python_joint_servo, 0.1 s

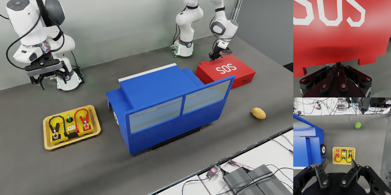R joints -2 2 -1 -88 0 91 -2, 567 -555 480, 2 1 -100, 1 -100 -1, 84. L joints 10 -9 13 -166 -13 145 34, 276 608 75, -11 -22 -97, 1 -98 22, 0. Camera 1335 -459 1077, -64 29 -71, 41 91 0
right.servo_j([-0.043, 0.039, -0.014, -1.531, -0.004, 1.588, -0.036])
right.gripper.move(0.084)
left.servo_j([0.179, -0.158, 0.218, -2.903, -0.229, 2.535, 0.589])
left.gripper.move(0.000)

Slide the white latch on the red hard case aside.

right.gripper.move(0.085)
left.servo_j([0.184, -0.151, 0.237, -2.899, -0.243, 2.537, 0.624])
